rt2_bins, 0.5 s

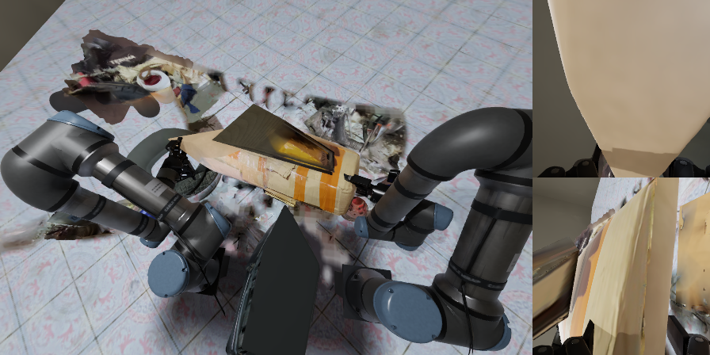R 388 -214 312, 46 84 -31, 2 -35 -94, 68. L 499 495 309, 97 7 -22, -22 -2 -97, 54. Camera 84 5 1017, 37 11 -92, 12 -99 -7

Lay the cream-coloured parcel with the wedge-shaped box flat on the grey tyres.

0 135 144 128 128 128 134 175 120 146 129 129 129 133 212
